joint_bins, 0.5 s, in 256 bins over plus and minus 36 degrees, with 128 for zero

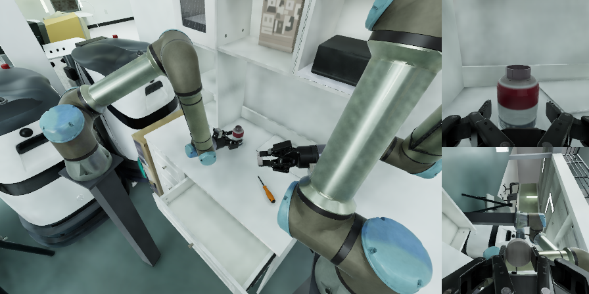R joints 76 -71 137 -81 -35 -78, 247 -142 335, -36 92 -14, -5 13 99, 43. L joints 40 -24 105 -69 69 -4, 609 89 59, 86 -47 -20, -48 -88 0, 87. Camera -261 -226 870, 65 31 -70, 43 -90 0

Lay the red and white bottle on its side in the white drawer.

128 128 128 128 128 128 8 129 129 125 131 129 128 254
